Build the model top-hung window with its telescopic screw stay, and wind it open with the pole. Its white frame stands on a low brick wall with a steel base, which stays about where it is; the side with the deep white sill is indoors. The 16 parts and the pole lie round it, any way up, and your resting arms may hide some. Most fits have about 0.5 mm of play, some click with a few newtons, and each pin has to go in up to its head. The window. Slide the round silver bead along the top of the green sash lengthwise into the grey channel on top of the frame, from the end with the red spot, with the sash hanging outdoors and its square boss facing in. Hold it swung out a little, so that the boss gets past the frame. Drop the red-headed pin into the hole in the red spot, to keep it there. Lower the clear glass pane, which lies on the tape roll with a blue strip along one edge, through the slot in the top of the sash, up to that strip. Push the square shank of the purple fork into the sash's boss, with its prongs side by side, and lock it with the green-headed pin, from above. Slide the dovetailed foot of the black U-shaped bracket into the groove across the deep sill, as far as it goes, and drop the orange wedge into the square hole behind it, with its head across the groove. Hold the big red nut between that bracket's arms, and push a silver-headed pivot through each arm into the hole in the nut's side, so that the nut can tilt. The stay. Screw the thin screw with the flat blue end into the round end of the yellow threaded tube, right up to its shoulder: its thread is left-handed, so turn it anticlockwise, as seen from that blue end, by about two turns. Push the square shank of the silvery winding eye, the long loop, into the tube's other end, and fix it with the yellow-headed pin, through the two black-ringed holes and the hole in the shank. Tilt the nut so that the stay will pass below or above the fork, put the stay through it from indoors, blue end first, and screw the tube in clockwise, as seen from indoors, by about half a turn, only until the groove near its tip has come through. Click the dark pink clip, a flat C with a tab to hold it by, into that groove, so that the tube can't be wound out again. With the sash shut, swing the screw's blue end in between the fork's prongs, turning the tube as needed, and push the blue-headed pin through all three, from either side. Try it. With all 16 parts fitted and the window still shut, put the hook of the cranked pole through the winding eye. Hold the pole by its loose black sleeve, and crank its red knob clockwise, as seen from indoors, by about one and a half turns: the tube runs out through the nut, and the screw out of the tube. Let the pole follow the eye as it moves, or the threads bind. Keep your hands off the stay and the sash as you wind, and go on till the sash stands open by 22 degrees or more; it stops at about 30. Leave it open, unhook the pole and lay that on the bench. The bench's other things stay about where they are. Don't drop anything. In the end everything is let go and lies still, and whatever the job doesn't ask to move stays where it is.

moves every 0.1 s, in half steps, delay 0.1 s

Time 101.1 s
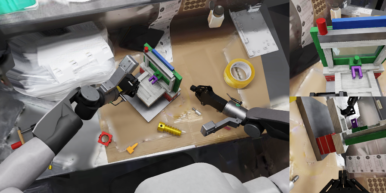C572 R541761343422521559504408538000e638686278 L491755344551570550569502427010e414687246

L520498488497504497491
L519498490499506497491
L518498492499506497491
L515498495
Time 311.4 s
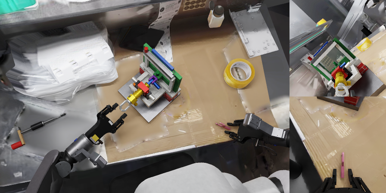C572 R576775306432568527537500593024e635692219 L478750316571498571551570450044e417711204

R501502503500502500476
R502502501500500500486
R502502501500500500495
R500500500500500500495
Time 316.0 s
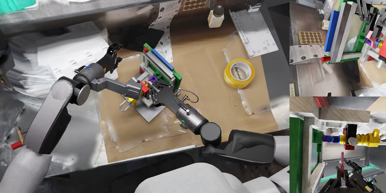C572 R502731335432524570429505430006e626712271 L478725360539559571482580443044e416699240

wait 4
R499500502
R499502502
R499506502499500502495
R499510504497498503495e505482526
R499510502e506478530
R502506507
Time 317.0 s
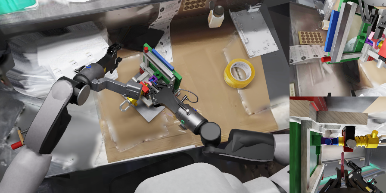C572 R502733335432524569430503429006e626711273 L478725360539559571482580443044e416699240

R499510504
R499514504
R497512503e497492518
R497512503e498488523
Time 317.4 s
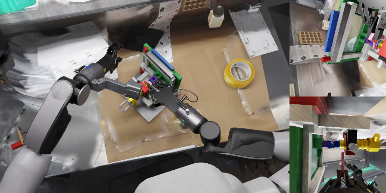C572 R502734335432524569430504429006e626710275 L478725360539559571482580443044e416699240

R498512506
R500510504
R501506503
R499506502
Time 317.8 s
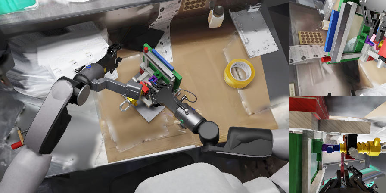C572 R502736336432524569430504429006e625708278 L478725360539559571482580443044e416699240

R499504502e499492515
Re499492515
hold
hold
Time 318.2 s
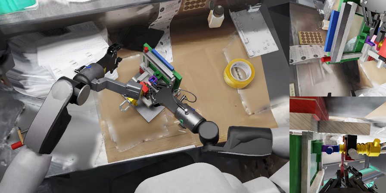C572 R502737336432524569430504429006e625707279 L478725360539559571482580443044e416699240

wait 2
R500502500
R500504500
R500506500
R497506501503502499495
R496504499e494494515
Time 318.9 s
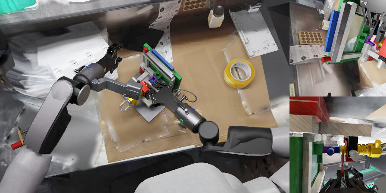C572 R502737337432524569429504429006e625707280 L478725360539559571482580443044e416699240

R497506497e497490518
hold
hold
R501500503
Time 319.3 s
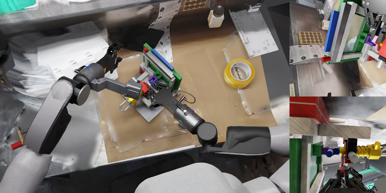C572 R501738336432524570429505430006e625707282 L478725360539559571482580443044e416699240

hold
Re501488513
R498500499e499488515
hold
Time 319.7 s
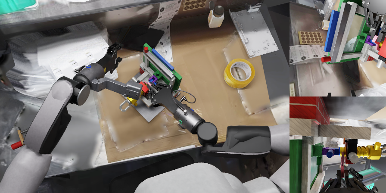C572 R502738336433524570429504430006e625706283 L478725360539559571482580443044e416699240

R498502499
hold
R500502500
R499500502e500490511
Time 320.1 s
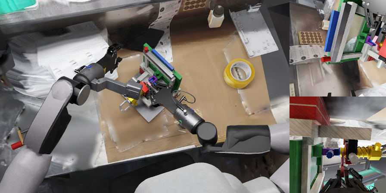C572 R501739336433524570429505430006e624705284 L478725360539559571482580443044e416699240

R501500503e501488513
R499500502
R499504502
R497506501
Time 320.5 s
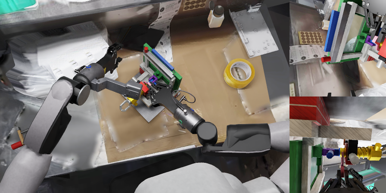C572 R501739337432524570429505430006e624704285 L478725360539559571482580443044e416699240

R497504501
R500504500
hold
Re498492510
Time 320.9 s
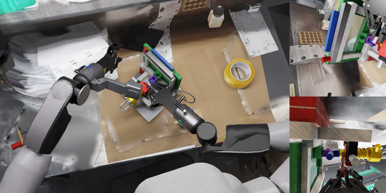C572 R501739337432524570429505430006e624704285 L478725360539559571482580443044e416699240

Re498492510
hold
hold
hold
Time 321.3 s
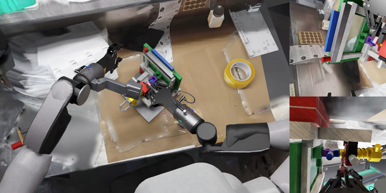C572 R501740337432524570429505430006e624703286 L478725360539559571482580443044e416699240

R499506502
R499508502
R499510502
R497512501499500502495
R497512501
R497510501e496496509
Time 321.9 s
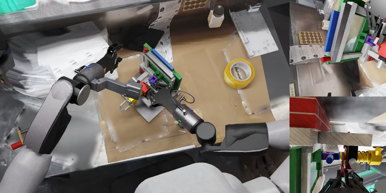C572 R501742337432524570429504430006e623704287 L478725360539559571482580443044e416699240

R498506499e498492512
R500504500
hold
hold
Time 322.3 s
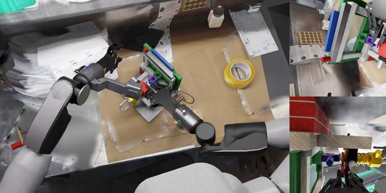C572 R501742337432523570429504430006e623703288 L478725360539559571482580443044e416699240

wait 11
L486506491498498499500
R500502500 L473512481496496499500
L442524461490492498494
R500500500 L421530444486490497494
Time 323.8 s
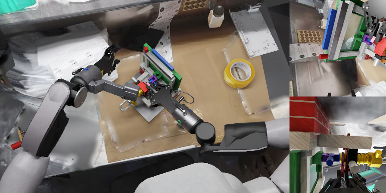C572 R501742337432523570429504430006e623703288 L475726357538560570483579441043e414699236

R500500500498500499514 L401536430482486497500
R500500500500500500510 L393538422477484498500
R503498497500500500507 L389536421475482497500
R505498491e503486508 L386534422475482497500
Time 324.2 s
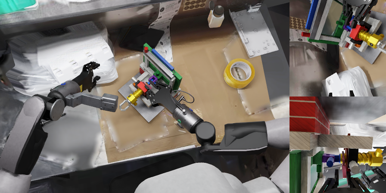C572 R501742338432523570429504430015e623703288 L456733343534568565492571430039e408695223

R513496482e510480506 L387534420475482497500
R517492477 L385534420475480497500
R524488471 L385534420473478498500
R526484467 L385534420471478497500
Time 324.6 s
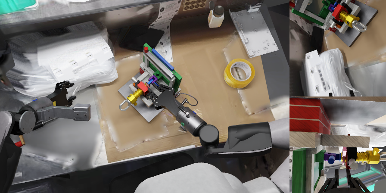C572 R504742335433524570429504430015e625700288 L435739327529578556503557418039e404687209

R516492476 L386534422472478496500
R504494489 L384536421472478496500
R499494497 L387540420470478495500
R499494497 L387540420469478497500
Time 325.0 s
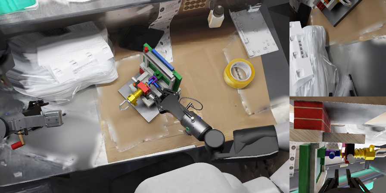C572 R507741331433524570429504430015e627697287 L416745313525586544515542410039e403682202

R499494497 L389546421469476497500
R497494497 L392548424468474494500
R497494497e496492509 L399558427468474494500
R497494497e496492511 L409564435468476494500
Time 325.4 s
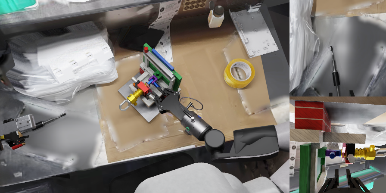C572 R507741331433524570429504430015e628697287 L392756295523594526533517407039e402681202

R496492500 L438560455474482494500
R496492500 L462550477484486496500
R496494499 L483534489490492498500
R496494499 L490522492494496500500
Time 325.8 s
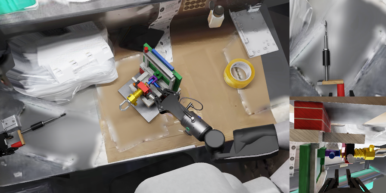C572 R507741331433524570429504430015e627696288 L381766287523596513544502410039e403685207

R496494499 L496510499e497490507
R498494499 L496504499e497486503
R498494499 L494498498
R498494499 L494498498
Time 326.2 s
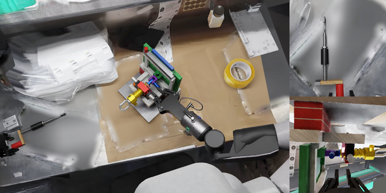C572 R507741331433524570429504430015e627696288 L381769287524596511545500410039e403684209

R498494499
R498494499
R498496499
hold
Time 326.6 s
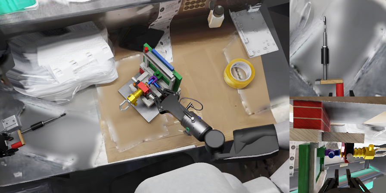C572 R507741331432524570429503430015e627696288 L381769287523597512545500411039e403684209

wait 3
L501504503
L501510503
L503520503
L506526502501500498500
L506524500
L504520500e498490506
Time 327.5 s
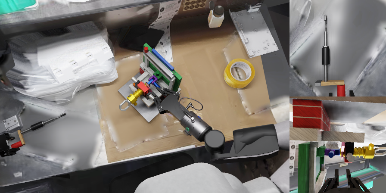C572 R507740331432524570429503430015e627696288 L381772288524596513545501411039e403685210

L506518500e496488505
L501514498
L500508500
L501510503
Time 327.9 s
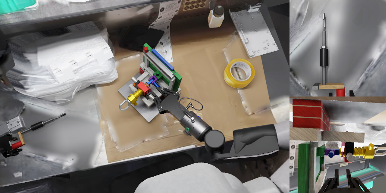C572 R507740331432524570429503430015e627696288 L382775287524596512545500411039e403684211

L504514501
L504512500
L504510500
L503508499499500502462e497490503
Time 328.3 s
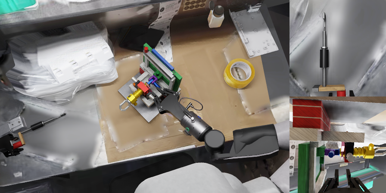C572 R507740331432524570429503430015e627696288 L382776288524596513545501411039e403685212

L503506499500500500462e497488503
L499500497500502500475
L498498499500500500481
L498498499499500502481
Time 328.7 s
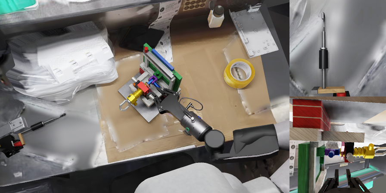C572 R507740331432524570429503430015e627696288 L383777288524596513545501411020e403683212

L497500501499500502481
L499500502
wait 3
R505498493497498501500 L500494500
R510496485492496503500 L499488502
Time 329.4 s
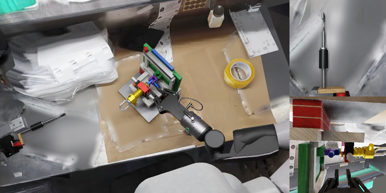C572 R507740331432523570429503430015e628696288 L382777288523596512545501411020e402683212

R514500463476492512529 L499476502
R516500446464490521529 L499466504
R506502440451486526519 L494454510
R494508438444484530500 L492446514
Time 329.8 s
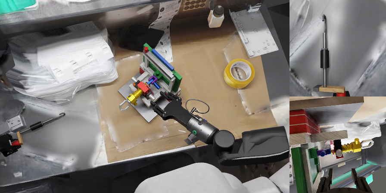C572 R508739324426527562433486427041e632691286 L382773288523597512545500411020e402682211

R480506447443484532500 L490444522
R470512450442484534500 L487448527e495476518
R460514459445484532500 L485454533e497478529
R451516460443484532500 L483456534
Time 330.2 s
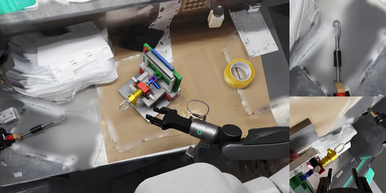C572 R503741310411529536454436438043e634687285 L380763292523596512545500411020e401678213

R440516460442482534500 L493462523
R434516464444482534500 L503468510501498498490
R426518470443484532500 L523456496499496497490
R417518470443484532500 L537442488496494499490
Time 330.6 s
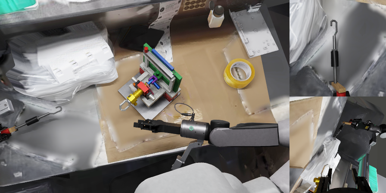C572 R490743302402516515480408468043e627697287 L380755295524596512546500411020e401675215

R419512476455486528500e433582502 L570430480497492497490
R427510485464490521500e435570497 L592428471495488496490
R449506493475494514500 L613436468495490496490
R467504496486496508500 L619446469495490496490
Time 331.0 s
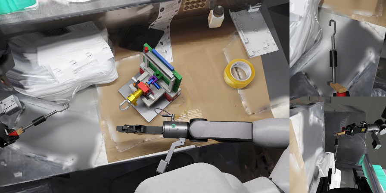C572 R476745298400502503498400496043e616710288 L394743291525596510554495416020e400667206

R485504499 L625456469493490495490
R496500500 L625464469493490495490
L630474475496490494490
L631484477496490494490
